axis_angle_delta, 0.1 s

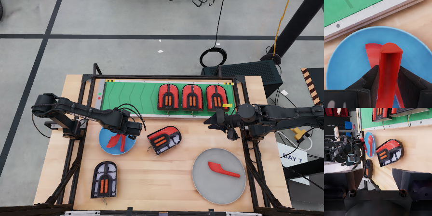R -4 -201 202, 0 87 -50, -1 -50 -87, 59. L 19 207 93, 31 5 -95, -37 -91 -17, 19. Camera -299 3 1034, 41 1 -91, 1 -100 0

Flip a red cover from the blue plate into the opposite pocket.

right position: 0.0 0.0 0.0; rotation: -0.57 -0.18 0.80 0.1; gripper: 6.0
left position: 0.0 0.0 3.4; rotation: 0.94 -0.22 0.25 0.2; gripper: 1.4
